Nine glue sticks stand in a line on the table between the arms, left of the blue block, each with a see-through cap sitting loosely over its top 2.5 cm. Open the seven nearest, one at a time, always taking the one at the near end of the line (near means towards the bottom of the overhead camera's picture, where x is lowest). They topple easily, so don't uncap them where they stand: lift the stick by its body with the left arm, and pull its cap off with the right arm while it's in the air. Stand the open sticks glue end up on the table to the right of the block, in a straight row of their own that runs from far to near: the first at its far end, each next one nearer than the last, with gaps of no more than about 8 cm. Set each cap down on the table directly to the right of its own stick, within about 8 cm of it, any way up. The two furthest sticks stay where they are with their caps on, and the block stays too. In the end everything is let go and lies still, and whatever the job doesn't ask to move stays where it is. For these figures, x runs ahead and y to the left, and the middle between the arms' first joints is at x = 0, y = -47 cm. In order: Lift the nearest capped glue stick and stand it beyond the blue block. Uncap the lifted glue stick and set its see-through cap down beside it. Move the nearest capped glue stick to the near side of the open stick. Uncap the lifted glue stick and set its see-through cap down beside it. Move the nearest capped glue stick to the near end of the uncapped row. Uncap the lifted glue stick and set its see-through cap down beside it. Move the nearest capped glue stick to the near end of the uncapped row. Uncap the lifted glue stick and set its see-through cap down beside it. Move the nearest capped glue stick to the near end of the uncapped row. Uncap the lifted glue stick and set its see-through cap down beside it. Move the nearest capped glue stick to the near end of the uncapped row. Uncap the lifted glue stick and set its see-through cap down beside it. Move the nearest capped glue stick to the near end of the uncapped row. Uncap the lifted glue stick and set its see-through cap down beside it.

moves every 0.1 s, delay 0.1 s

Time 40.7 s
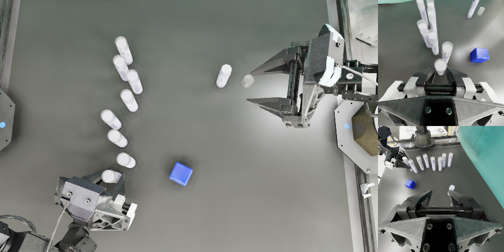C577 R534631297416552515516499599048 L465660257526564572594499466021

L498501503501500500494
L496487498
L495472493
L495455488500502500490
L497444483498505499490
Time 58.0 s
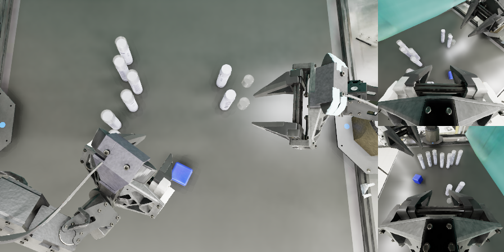C577 R536633286415552509509498600049 L486630265544563564583498444051

R497493495498499500500 L477499475501494501500
R498495496 L474500474501492501500
R498494496 L470501470501490502500
R498496497 L477504475501494502500
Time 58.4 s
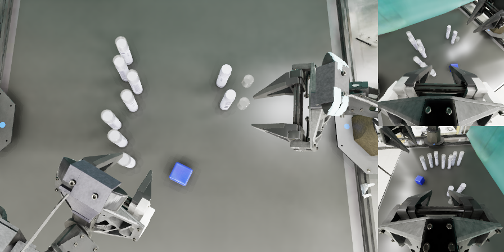C577 R536631285415552507508499600049 L477628256538564567588497453051

R498497497 L480518482502491502500
R499498498 L480531487502487502500
L481533490502487503500
R499499499 L487534496502490503500
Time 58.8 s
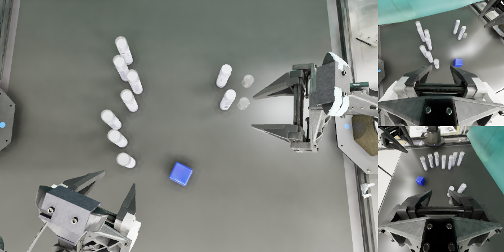C577 R536631285415552507509500600049 L470634252528564572594498466051

L495533502502493503500
L498531505502494502500
L499527508502495502500
L499523509502495502500
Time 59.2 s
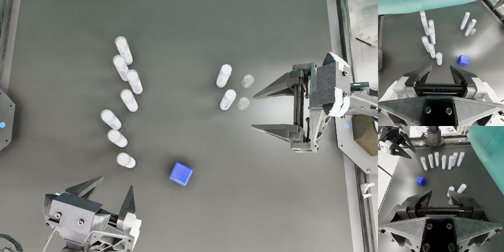C577 R536631285415552507508499600049 L470642252523565573596497473051

L498519508502496503500
L497518507502497503500
L497516506502498503500
L497516506503498502500
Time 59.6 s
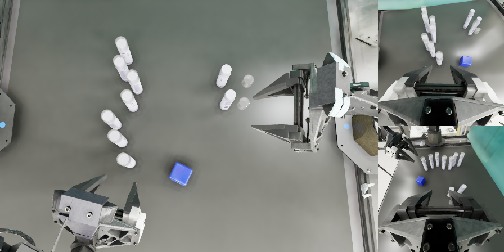C577 R535631285415552507507499600049 L470645253520565573597497476051

L496517507503497502500
L496517507503497503500
L496516508503497503500
L496513507503498503500
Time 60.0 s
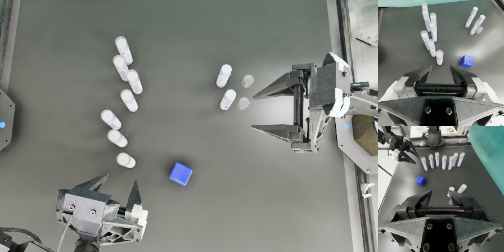C577 R535631285415552507507499600049 L470648254518565574598498479051

L497510506503499503500
L496509504502500503500
L497508504502500502500
L496508504503500502500
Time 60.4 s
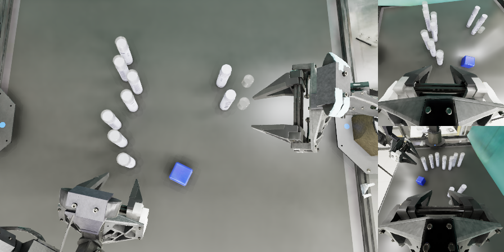C577 R535630285415552507507499600049 L470649254518565574598498479051

L496508505503499502500
L496508505503499503500
L496508505503500503500
L496507504503500503500
L496507505503499502500
L496507504503500502500
L496507504503500503500
L496507504503500503500
L496507504503500502500
L495508505503500503500
L496508504502500503500
L497512509503500502500
L497516515503499502500
L498522521503499503494
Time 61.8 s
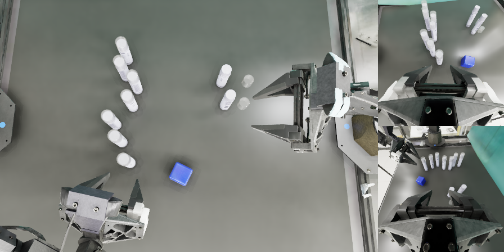C577 R535630285415552507507499600049 L471650255518565574598497479051

L498526526503499503494
L498525525503500503500
L497523522503500503500
L497521520503500503500
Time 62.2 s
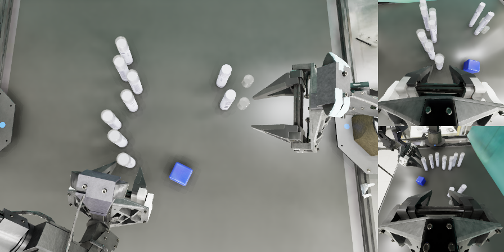C577 R535630285415552507507499600049 L472655261518565574598497479046

L497520518503500503500
L496515514503500503500
L494512510503500503500
L493509507503500503468
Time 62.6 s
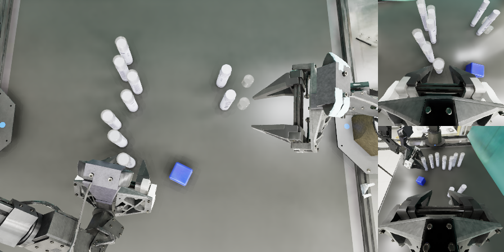C577 R535630285415552507507499600049 L473658264518565573598497479046

L493508506503499503468
L494509505503500503481
L494508505503500503492
L494508506503499503492
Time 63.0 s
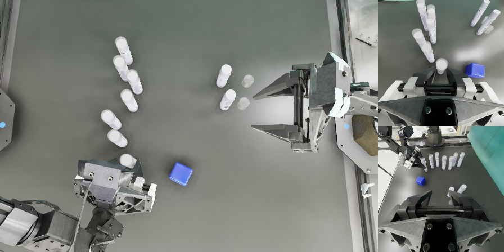C577 R535630285415552507507499600049 L473658264518565573598497479022

L494508505503500503492
L492495501503500503490
L492481496503500503490
L494465492503502503490
L499454487501505501490
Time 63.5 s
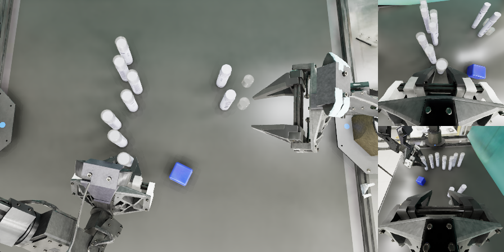C577 R535630285415552507507499600049 L471653265516564575598500479022

L511451491501512500490
L521451497501517500490
L530467507501517499490
L535484515501514499490
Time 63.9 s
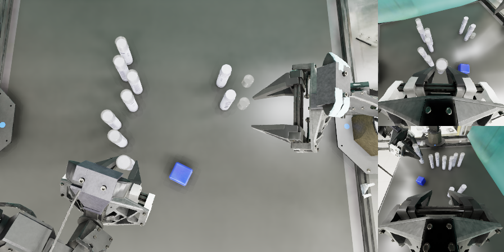C577 R535630285415552507507499600049 L477637262529564571593501462022

L538495522501512500490
L526498516501507500490
L526499514500508499490
L531500515501510500490
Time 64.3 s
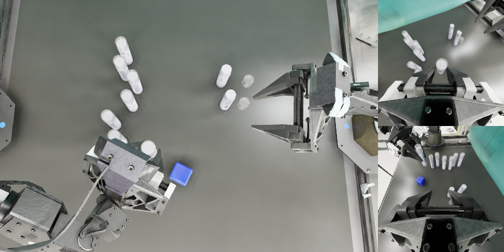C577 R535630285415552507507499600049 L487636268537565567588500452022

L537500519501512500490
L526502516501507500490
L526504515501507500490
L531506514502510501490
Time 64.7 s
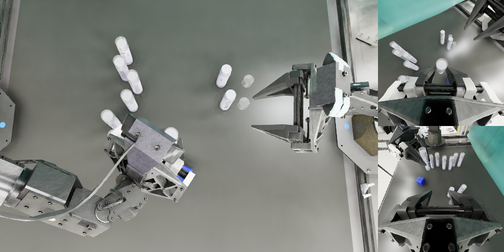C577 R535630285415552507507499600049 L497635274545565562582499443022

L537507519502512501490
L526506516501508501490
L527508515501508501490
L531510514501510501490
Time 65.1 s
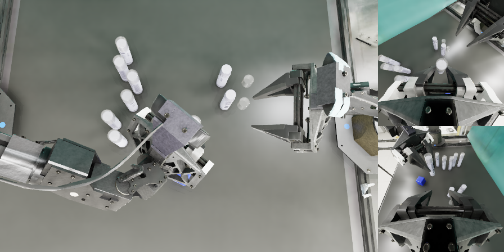C577 R535630285415552507507499600049 L507635280551564557575499434022

L533511515501511501490
L530517515501510501490
L526521511501509501490
L523523508501509501490
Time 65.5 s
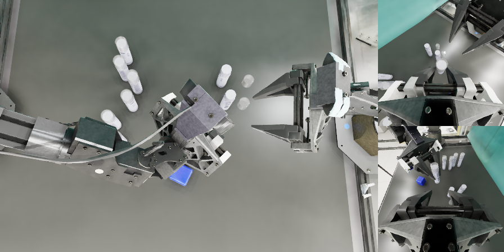C577 R535630285415552507507499600049 L518638285558564550566499425022

L515517505501506501490
L511516503501504501490
L509516502501503501490
L508517502501503501490
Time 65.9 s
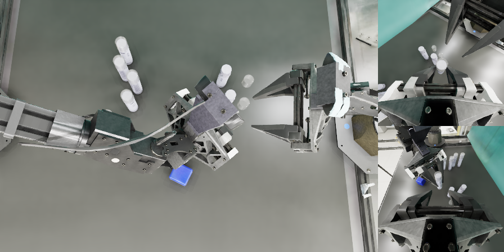C577 R535630285415552507507499600049 L522643286561564547562499421022

L507515503
L506514503
L505514502
L504514501
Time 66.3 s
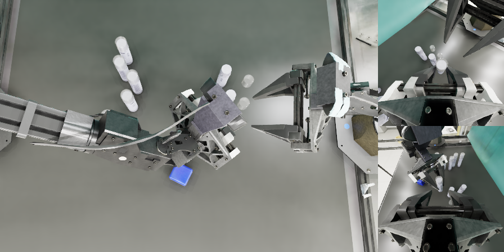C577 R535630285415552507507499600049 L524646287561564546560500420022

L503514501
L503513502
L502510501
L502507501
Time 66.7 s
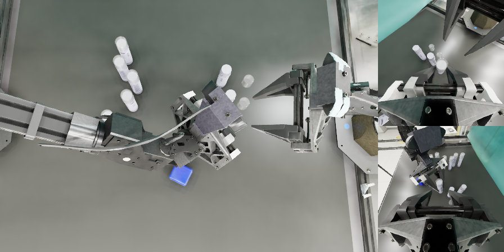C577 R535630285415552507507499600049 L524648287561564546560500420022

L501506501
L501506501
L501506501
L501506501
L501506501
L501504501
L501503500
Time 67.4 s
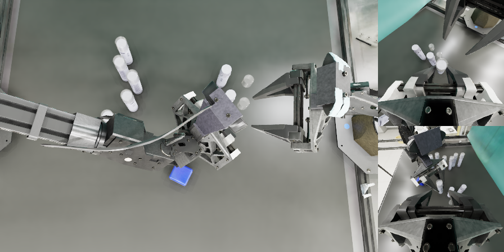C577 R535630285415552507507499600049 L524649287561564546560500420022

L500502501
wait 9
R494504500
R489507500
R482511500
R478512500
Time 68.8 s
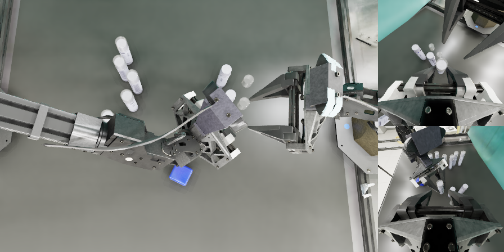C577 R532633284415553506509502600049 L524649287561564546560500420022

R478509502503499501500
R481507502
R483506503
R484505503
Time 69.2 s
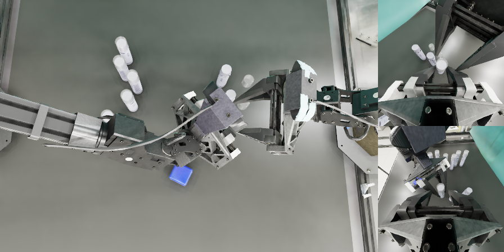C577 R526638285416554507508499600049 L524650287561565546560500420022

R489501502 L501498501
R494499499 L502495502
R496496498500499502464 L502494504
R496496498499499502464 L502494505
